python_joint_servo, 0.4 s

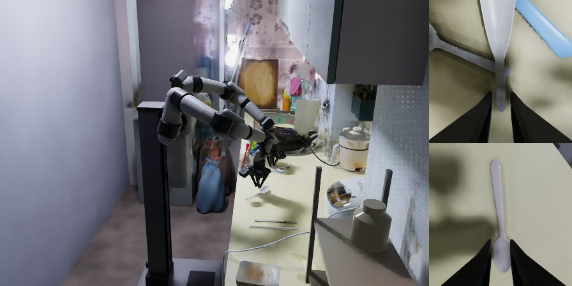R joints -74 31 -84 -90 -74 -63 -25, 422 -78 52, 0 0 -100, -65 76 0, 20. L joints -74 38 -93 -70 39 39 -41, 503 276 12, 0 0 -100, -88 -47 0, 21. Torso joints 609. Base. Camera 375 -1774 882, -9 93 -34, 100 10 0
right.servo_j([-1.293, 0.535, -1.467, -1.564, -1.298, -1.095, -0.437])
right.gripper.move(0.020)
left.servo_j([-1.292, 0.658, -1.632, -1.217, 0.679, 0.678, -0.710])
left.gripper.move(0.021)
torso.move(0.609)
base.move(0.000, 0.000, 0.000)

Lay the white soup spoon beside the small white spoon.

right.gripper.move(0.021)
left.servo_j([-1.291, 0.657, -1.630, -1.213, 0.678, 0.672, -0.706])
left.gripper.move(0.019)
